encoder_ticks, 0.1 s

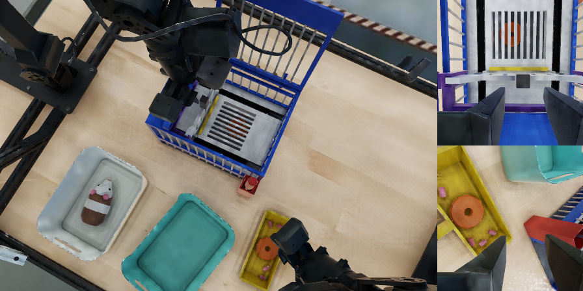R joints 27 86 51 -26 22 -45, -103 -120 119, 12 57 -81, 36 74 57, 29. L joints 15 90 74 -59 3 12, 70 135 167, 1 -26 -97, -100 -3 0, 32. Camera -119 -3 732, 20 10 -97, 45 -89 0
2360,3027,2630,1754,2294,1539,29,2213,3068,2890,1371,2084,2182,32

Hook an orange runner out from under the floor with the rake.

2322,3101,2801,1596,2303,1267,30,2213,3068,2890,1371,2084,2182,32
